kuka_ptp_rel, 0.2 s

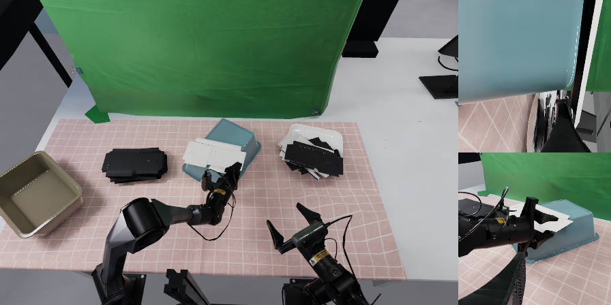R joints 30 11 -7 0 8 0, 174 -195 220, 85 50 -16, 51 -86 0, 100. L joints -56 119 -59 -41 -48 -67, 388 -58 111, 89 -39 -23, 21 -10 97, 39. Camera -101 -39 941, 56 1 -83, 2 -100 0

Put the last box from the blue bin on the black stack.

L: PTP_REL {A1 -0.14, A2 1.55, A3 0.60, A4 1.78, A5 -3.80, A6 -2.15}
L: GRIP(15.6)
